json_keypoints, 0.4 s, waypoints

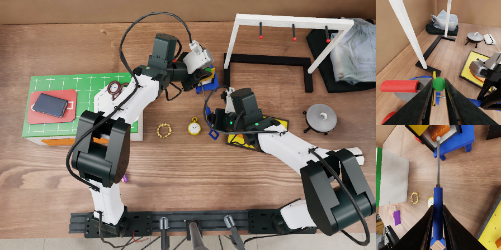R 327 -48 71, 40 54 -74, 9 -83 -56, 16. L 450 -32 159, 28 -81 -51, -95 -32 -1, 20. Camera 25 35 903, 32 0 -95, -2 -100 0
{"right": {"points": [279.3, -113.6, 160.0, 325.3, -33.6, 81.1, 328.6, -63.2, 61.2]}, "left": {"points": [416.1, 65.4, 220.1, 430.7, -38.6, 158.6, 468.4, -25.9, 159.0]}}

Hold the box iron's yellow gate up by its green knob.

{"right": {"points": [303.6, -114.3, 164.9, 357.3, -44.0, 83.2, 359.2, -60.8, 72.5]}, "left": {"points": [410.8, 60.0, 219.7, 430.8, -42.3, 159.5, 450.0, -36.6, 159.4]}}
